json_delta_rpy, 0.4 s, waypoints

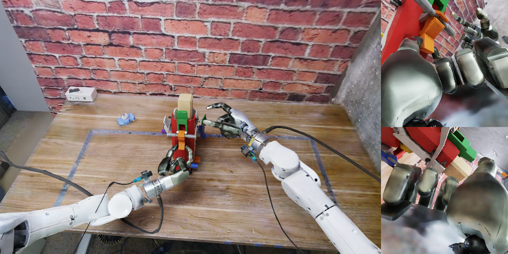R 634 -45 280, 11 99 0, -98 10 19, 70, tips -9 -121 249, -6 -204 250, 12 -136 156, 36 -137 150, 50 -146 133. L 590 45 165, 91 -6 40, -7 -100 1, 19, tips -39 156 226, -39 187 225, -16 150 130, 6 152 125, 21 163 111. Camera 35 -25 880, 68 4 -74, 7 -100 0

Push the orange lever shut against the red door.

{"right": {"position": {"x": 0.3, "y": -0.2, "z": 0.9}, "grip": 0.75, "thumb": {"thumb_x": 0.1, "thumb_y": -0.4, "thumb_z": 0.0}, "index": {"index_x": 0.3, "index_y": 1.0, "index_z": 0.0}, "middle": {"middle_x": 0.0, "middle_y": 0.0, "middle_z": 0.1}, "ring": {"ring_x": -0.1, "ring_y": -0.1, "ring_z": -0.1}}, "left": {"position": {"x": -0.6, "y": 0.6, "z": -2.1}, "rotation": {"roll": 0.3, "pitch": 0.7, "yaw": 0.2}, "grip": 0.47, "thumb": {"thumb_x": -5.5, "thumb_y": -11.4, "thumb_z": 3.9}, "index": {"index_x": -3.4, "index_y": 10.0, "index_z": 2.2}, "middle": {"middle_x": 0.1, "middle_y": -0.1, "middle_z": 0.2}, "ring": {"ring_x": 0.0, "ring_y": 0.1, "ring_z": -0.1}}}
